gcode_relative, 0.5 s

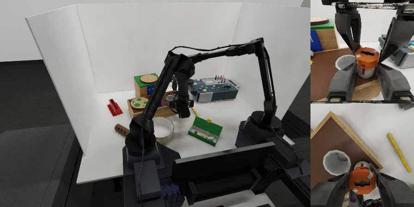R 372 -7 138, 0 0 -100, -56 -83 0, 45. L 359 -2 110, 96 -20 -17, -20 -98 2, 37. Camera -402 323 664, 79 -17 -59, -21 -98 0

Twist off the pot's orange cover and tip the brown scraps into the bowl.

T1 G91 G1 X0.8 Y-0.6 Z0.5 A-0.1 B0.1 C7.2 S0.0
T2 G91 G1 X0.2 Y0.2 Z0.0 A0.0 B0.0 C0.0 S0.0
